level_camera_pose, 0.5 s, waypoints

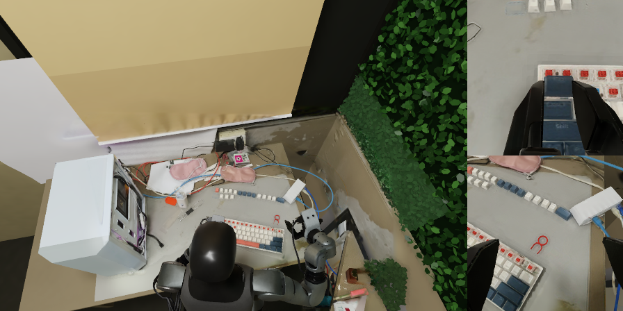R 245 950 308, -31 60 74, 93 5 35, 82. L -49 1089 328, 16 65 74, 98 -1 -20, 22. Camera 1145, 0 85 52, 100 -1 0
R561738327469560574593505535082 L488772332516565574598499480022

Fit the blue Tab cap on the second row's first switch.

R561737327 L488774332515565574598500480000
